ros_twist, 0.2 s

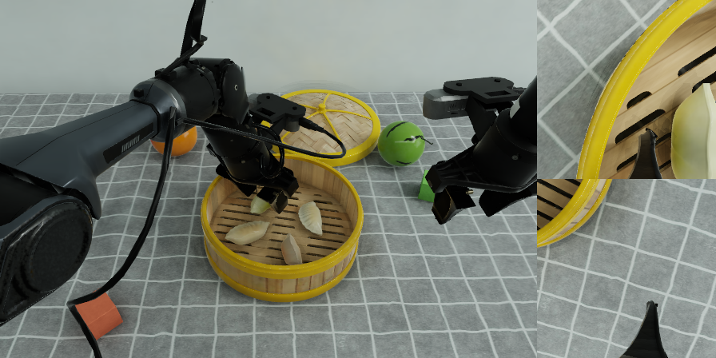R 360 -179 142, 17 10 -98, 27 -96 -6, 55. L 480 43 45, 19 -25 -95, -66 -75 6, 55. Camera 16 41 503, 73 -1 -68, 0 -100 0

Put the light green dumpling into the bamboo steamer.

right_twist: {linear: {x: 0.000, y: 0.000, z: 0.000}, angular: {x: 0.00, y: 0.00, z: 0.00}}
right_gripper: {position: 0.056}
left_twist: {linear: {x: -0.042, y: 0.099, z: 0.157}, angular: {x: 0.00, y: 0.00, z: -0.01}}
left_gripper: {position: 0.056}
